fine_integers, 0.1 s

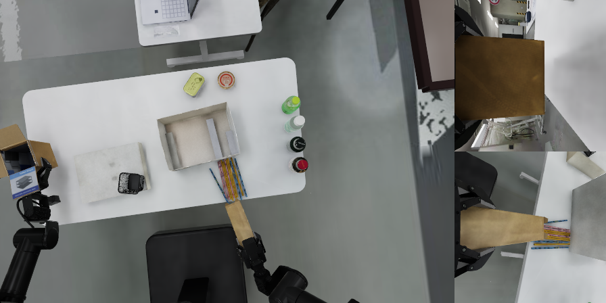R 192 -291 111, 50 17 -85, 26 -97 -4, 66. L 589 509 151, 93 26 -26, -27 96 1, 104. Camera 470 -233 1366, 6 -2 -100, -11 -99 1
19245,-29122,11106,-28986,-3605,-8248,6566,58924,50893,15070,-2467,18213,1967,10373

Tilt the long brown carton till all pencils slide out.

19712,-30127,10546,-28463,-4764,-8347,3994,60013,51334,13302,-2515,18179,2009,6319
